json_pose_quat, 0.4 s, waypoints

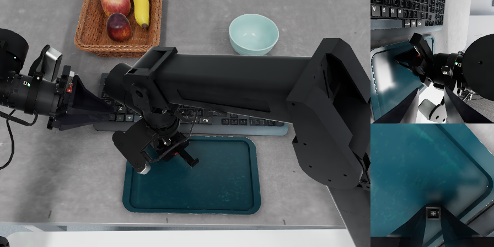R 241 43 20, 0 0 -100, 76 65 0, 14. L 254 145 144, -1 -89 -46, 0 -46 89, 24. Camera -33 5 623, 48 0 -87, -1 -100 0
{"right": {"position": [0.241, 0.043, 0.020], "rotation": [0.001, 0.417, 0.909, 0.000], "gripper": 0.014}, "left": {"position": [0.254, 0.145, 0.144], "rotation": [0.521, 0.853, -0.003, -0.005], "gripper": 0.024}}

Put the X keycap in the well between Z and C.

{"right": {"position": [0.230, 0.022, 0.065], "rotation": [-0.150, 0.475, 0.855, 0.145], "gripper": 0.007}, "left": {"position": [0.232, 0.116, 0.148], "rotation": [0.580, 0.814, -0.001, -0.006], "gripper": 0.028}}
